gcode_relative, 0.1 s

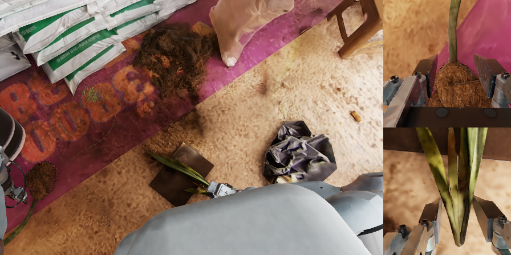R 127 -74 45, 22 27 -94, 75 -66 -1, 36. L 258 629 143, -32 18 -93, 52 85 -1, 42. Camera 110 21 1199, 25 -6 -97, -23 -97 0

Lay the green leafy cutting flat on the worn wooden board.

T1 G91 G1 X-0.5 Y2.4 Z-2.3 A0.0 B0.0 C0.0 S0.0
T2 G91 G1 X0.0 Y0.0 Z0.0 A0.0 B0.0 C0.0 S42.0
